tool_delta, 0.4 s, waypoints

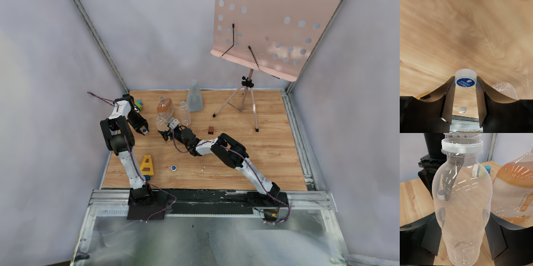R -238 857 524, -83 -11 55, 55 -4 83, 58. L -366 919 537, 6 100 3, 73 -6 68, 29. Camera 964, -3 87 49, 100 3 0

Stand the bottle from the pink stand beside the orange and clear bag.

R495501505498511504459 L500490531508500501471
